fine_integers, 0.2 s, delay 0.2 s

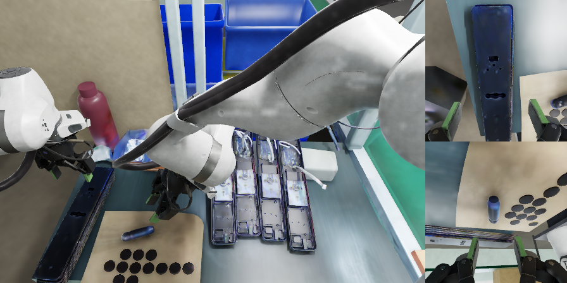R 332 166 112, -22 54 -81, -94 -33 4, 48. L 424 405 134, -2 0 -100, -11 -99 0, 86. Camera -51 4 757, 71 0 -71, 0 -100 0
33179,16644,11166,-21998,15881,7427,4822,42403,40479,13440,31338,-1774,-236,8560

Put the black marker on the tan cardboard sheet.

done
